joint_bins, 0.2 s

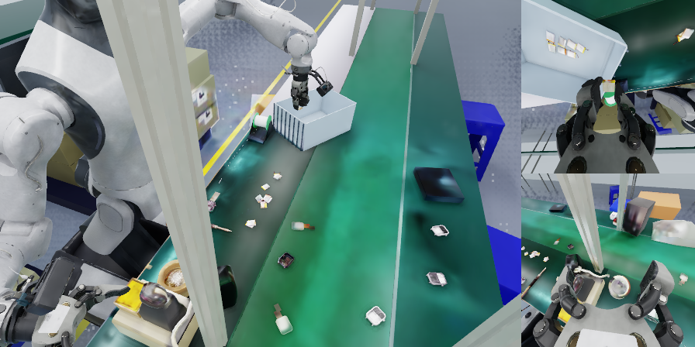R joints -95 -71 148 -119 -14 -47 73, 357 -440 290, 89 37 -27, 38 -92 -2, 121. L joints -56 -22 73 -82 -17 -14 -63, 382 530 191, 3 -1 -100, -21 -98 0, 20. Camera 639 -533 803, -27 69 -67, 93 37 0

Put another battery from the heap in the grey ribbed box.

128 128 128 128 128 128 128 255 137 126 126 142 114 143 128 0
